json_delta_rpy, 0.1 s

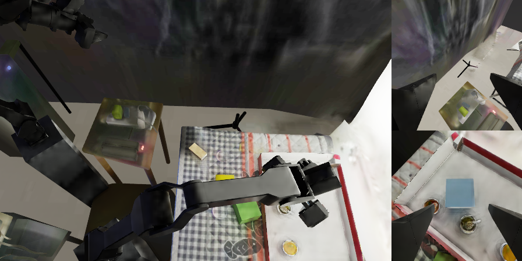R 508 -482 97, 53 -7 -84, -15 -99 -1, 86. L 350 243 290, 78 -1 -63, -2 -100 -1, 86. Camera 147 -468 790, 34 39 -86, 76 -65 0

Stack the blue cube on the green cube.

{"right": {"position": {"x": 6.8, "y": 0.2, "z": -9.0}, "rotation": {"roll": -0.2, "pitch": 0.0, "yaw": 0.0}}}
